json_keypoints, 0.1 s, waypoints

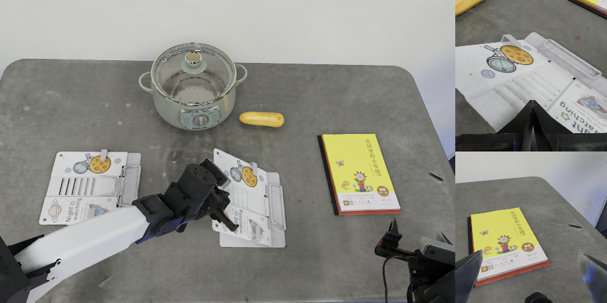R 227 -417 186, 91 -26 -33, -28 -96 -1, 88. L 322 -30 122, 48 -53 -70, -74 -67 0, 0. Camera -8 5 847, 53 -5 -85, 0 -100 5
{"right": {"points": [118.2, -385.7, 225.1, 242.2, -365.7, 186.0, 212.0, -469.0, 185.3]}, "left": {"points": [263.8, 34.0, 205.7, 314.2, -36.4, 122.0, 329.1, -23.0, 122.0]}}

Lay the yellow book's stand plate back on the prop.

{"right": {"points": [118.0, -386.6, 224.8, 241.8, -366.2, 185.7, 212.0, -469.4, 185.0]}, "left": {"points": [262.8, 52.2, 185.9, 313.6, -17.4, 101.8, 328.4, -4.0, 102.0]}}
